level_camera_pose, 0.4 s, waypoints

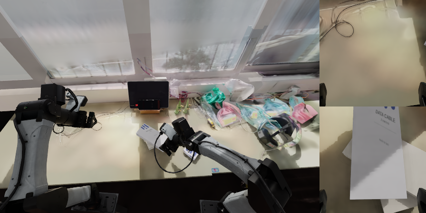R 33 694 344, -53 77 35, 55 0 84, 98. L -345 518 357, 4 88 47, 100 -1 -7, 98. Camera 836, 0 76 65, 100 0 0
R508673336447577535555500584098 L414630339504588547600499493098

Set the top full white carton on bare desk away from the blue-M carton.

R509673336443574536554500584098
